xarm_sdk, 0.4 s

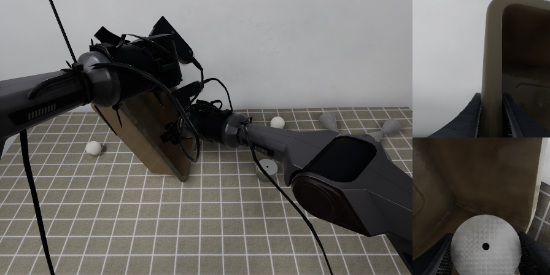R 513 92 54, 65 27 -71, 48 -87 11, 50. L 485 186 271, 78 47 -42, -7 -60 -79, 14. Camera 17 20 535, 69 1 -72, -1 -100 -3
right.set_servo_cartesian([513.3, 91.8, 54.1, 171.1, -44.1, 35.2])
right.set_gripper_position(428)
left.set_servo_cartesian([485.1, 186.3, 271.2, -118.0, -25.9, -45.9])
left.set_gripper_position(119)

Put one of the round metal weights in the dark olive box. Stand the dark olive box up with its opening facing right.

right.set_servo_cartesian([515.7, 99.9, 34.4, 171.5, -43.9, 34.2])
right.set_gripper_position(78)
left.set_servo_cartesian([484.9, 186.4, 271.1, -118.0, -25.9, -45.9])
left.set_gripper_position(0)
